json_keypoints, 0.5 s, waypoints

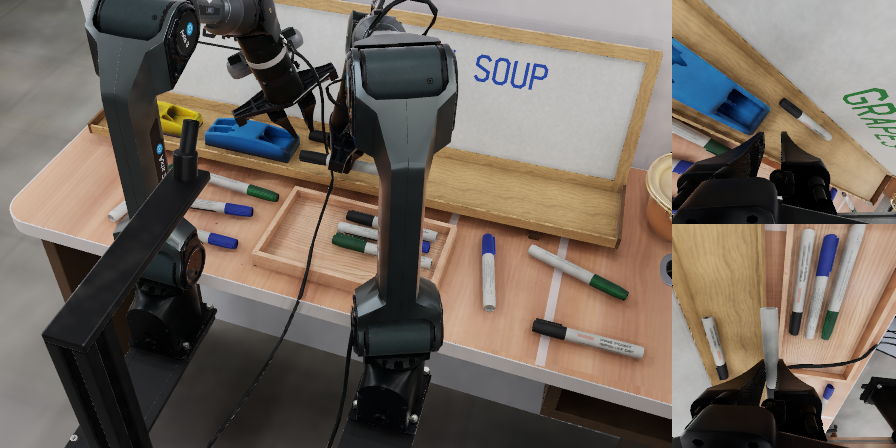R 284 17 98, 9 18 -98, -99 -8 -10, 15. L 349 117 92, 26 -20 -94, 62 -71 32, 22. Camera -516 -281 765, 68 27 -68, 36 -93 0
{"right": {"points": [273.4, -4.8, 215.5, 301.4, 18.2, 99.7, 266.3, 15.2, 96.1]}, "left": {"points": [317.4, 140.5, 204.9, 362.2, 101.5, 98.4, 335.8, 131.8, 84.7]}}

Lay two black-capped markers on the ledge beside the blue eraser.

{"right": {"points": [343.5, 22.5, 198.0, 370.5, 44.0, 82.6, 350.8, 43.1, 79.5]}, "left": {"points": [302.8, 169.8, 210.5, 332.4, 128.9, 99.7, 320.2, 167.6, 90.0]}}
